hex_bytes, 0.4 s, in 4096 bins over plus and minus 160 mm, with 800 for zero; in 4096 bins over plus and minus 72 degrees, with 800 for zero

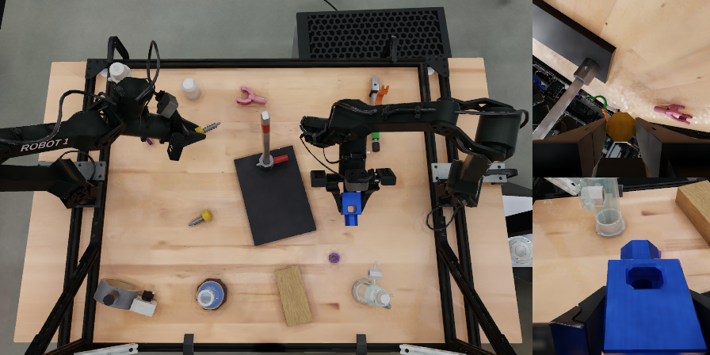R 187 843 114, 5 57 -82, -100 7 -1, 42. L -166 844 294, 84 54 5, -38 51 77, 26. Camera 949, -1 98 21, 100 1 0

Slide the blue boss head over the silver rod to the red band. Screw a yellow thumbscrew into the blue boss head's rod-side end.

89087C7197B87C883EFFF77D7027D08B47BE675FFF
